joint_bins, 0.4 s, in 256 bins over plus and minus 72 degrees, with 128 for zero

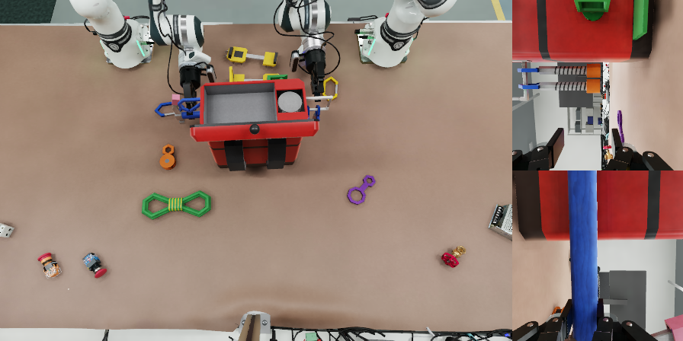R joints 112 33 -28 -153 -97 108 95, 317 -223 95, 99 8 -7, 7 1 100, 29. L joints -81 34 -14 -149 86 83 -93, 242 233 101, 100 5 -3, -3 -1 -100, 56. Camera 863 31 1039, -33 -2 -94, -1 100 -2

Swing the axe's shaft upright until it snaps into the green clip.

128 128 128 128 128 128 128 0 128 128 128 128 128 128 128 160
